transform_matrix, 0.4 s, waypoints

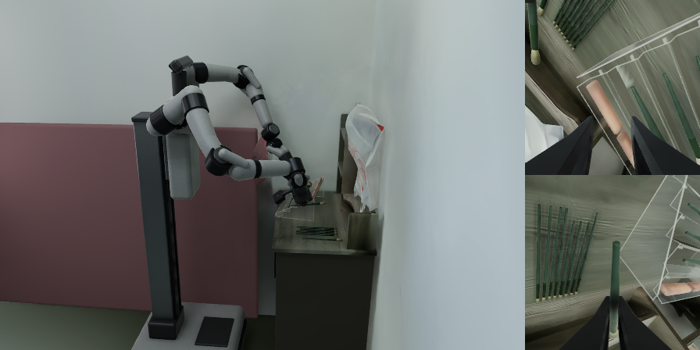R 476 -48 122, 17 52 -84, -30 84 46, 7. L 450 98 156, 48 -25 -84, -62 59 -52, 30. Camera 463 -1760 865, -8 94 -34, 100 9 0
right matrix: -0.937 -0.304 0.172 0.476 -0.177 0.837 0.518 -0.048 -0.302 0.455 -0.838 0.122; gripper: 0.007
left matrix: -0.623 -0.619 0.478 0.450 -0.772 0.586 -0.247 0.098 -0.127 -0.523 -0.843 0.156; gripper: 0.030

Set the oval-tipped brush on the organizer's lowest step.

right matrix: -0.929 -0.360 0.082 0.452 -0.233 0.745 0.625 -0.032 -0.287 0.562 -0.776 0.135; gripper: 0.000
left matrix: -0.735 -0.469 0.490 0.460 -0.662 0.653 -0.368 0.060 -0.147 -0.595 -0.790 0.167; gripper: 0.032
